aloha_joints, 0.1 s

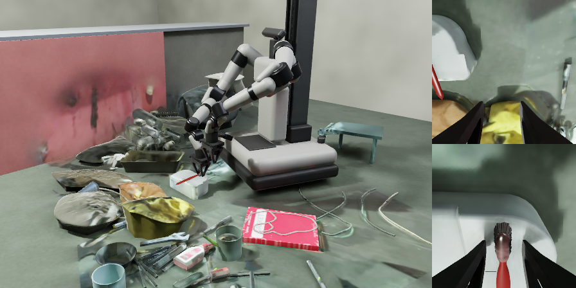R joints -31 5 -53 -67 -85 -62 -61, 392 46 87, 0 -2 -100, -37 93 -1, 35. L joints -66 53 -83 -93 -35 -31 -53, 385 203 219, -1 0 -100, -34 94 0, 35. Camera 896 1711 876, -31 -89 -34, -94 33 0
[-1.149, 0.928, -1.441, -1.626, -0.615, -0.535, -0.929, 0.38, -0.541, 0.079, -0.925, -1.176, -1.478, -1.076, -1.067, 0.39]

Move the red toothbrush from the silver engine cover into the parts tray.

[-1.149, 0.928, -1.441, -1.626, -0.615, -0.535, -0.929, 0.40, -0.531, 0.063, -0.913, -1.148, -1.520, -1.086, -1.030, 0.40]
